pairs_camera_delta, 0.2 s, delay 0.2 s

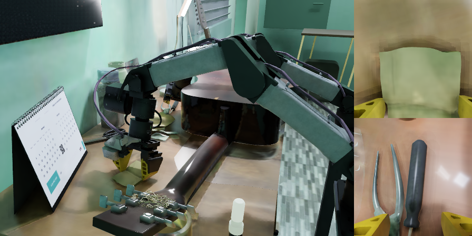R -5 -59 1250, -17 48 86, 97 22 7, 45. L -108 135 810, -16 98 11, -84 -20 50, 66. Camera 433, 1 -93 -36

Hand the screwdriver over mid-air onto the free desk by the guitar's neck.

R: position x=-2 y=+3 z=+4 rotation rx=-3.9 ry=-1.6 rz=+0.1 grip=-1 | L: position x=+8 y=-32 z=-4 rotation rx=+0.7 ry=+6.6 rz=+0.4 grip=-4
